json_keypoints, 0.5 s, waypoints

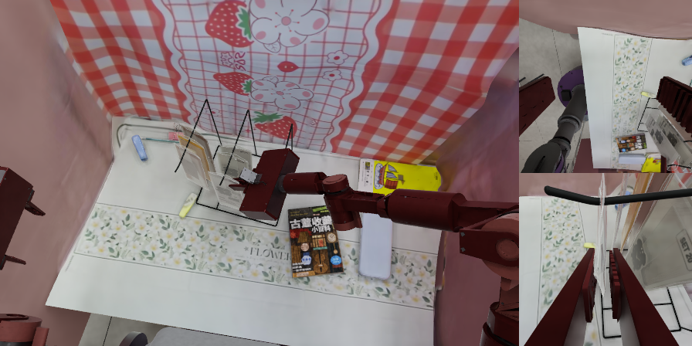R 455 69 238, 17 73 -67, 98 -21 2, 9. L 227 441 385, 1 1 -100, 100 -1 1, 92. Camera 85 -44 1146, 41 6 -91, 14 -99 0
{"right": {"points": [435.2, -18.8, 318.1, 441.4, 71.6, 238.1, 469.4, 65.5, 238.5]}, "left": {"points": [225.8, 439.3, 504.9, 283.0, 440.0, 385.4, 171.0, 441.1, 384.3]}}

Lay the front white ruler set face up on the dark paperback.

{"right": {"points": [405.7, -13.8, 325.0, 411.6, 75.9, 244.9, 431.4, 73.1, 245.7]}, "left": {"points": [225.7, 439.3, 504.9, 282.8, 440.0, 385.4, 170.8, 441.1, 384.3]}}
